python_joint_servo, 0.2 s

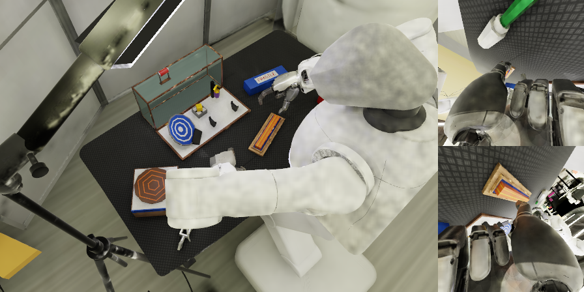R joints 82 -59 -21 99 -85 -6 5, 403 -110 69, -15 54 -83, -96 -29 -2, 74, tips -51 -55 202, -48 -141 202, -18 -77 99, 1 -78 93, 19 -85 82. L joints 119 -58 -80 122 -87 -36 -15, 302 178 59, -2 -41 -91, 100 -9 2, 38, tips -49 75 198, -48 121 199, -21 74 101, -1 77 95, 18 83 84. Camera -48 557 1043, 40 -33 -86, -64 -76 0
right.servo_j([1.428, -1.037, -0.372, 1.727, -1.486, -0.101, 0.091])
right.gripper.move(0.074)
right.move_thumb(-0.051, -0.055, 0.202)
right.move_index(-0.048, -0.141, 0.202)
right.move_middle(-0.018, -0.077, 0.099)
right.move_ring(0.001, -0.078, 0.093)
right.move_little(0.019, -0.085, 0.082)
left.servo_j([2.083, -1.006, -1.400, 2.123, -1.526, -0.630, -0.268])
left.gripper.move(0.038)
left.move_thumb(-0.049, 0.075, 0.198)
left.move_index(-0.048, 0.121, 0.199)
left.move_middle(-0.021, 0.074, 0.101)
left.move_ring(-0.001, 0.077, 0.095)
left.move_little(0.018, 0.083, 0.084)

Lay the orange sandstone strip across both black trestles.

right.gripper.move(0.076)
right.move_thumb(-0.051, -0.056, 0.202)
left.servo_j([1.871, -0.917, -1.196, 2.092, -1.461, -0.717, -0.368])
left.gripper.move(0.040)
